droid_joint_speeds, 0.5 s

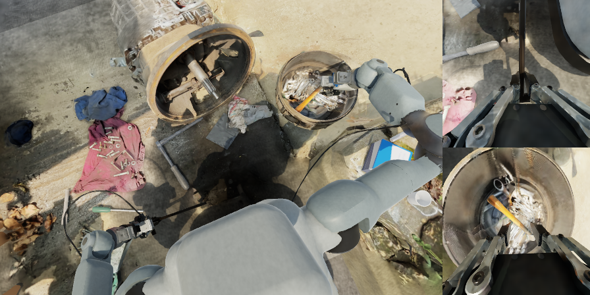R joints -26 12 -40 65 19 6 -42, 417 -605 202, 32 12 -94, 89 -38 25, 43. L joints 102 -38 -31 -98 12 -16 56, 160 277 123, 2 -57 -82, -100 4 -5, 11. Camera 133 -4 1343, 18 -7 -98, -38 -92 0

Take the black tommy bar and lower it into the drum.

[-0.05, -0.06, 0.04, 0.26, 0.70, -0.19, -0.46, 0.58, -0.28, -0.06, 0.23, 0.49, -1.16, -0.61, 0.65, 1.00]
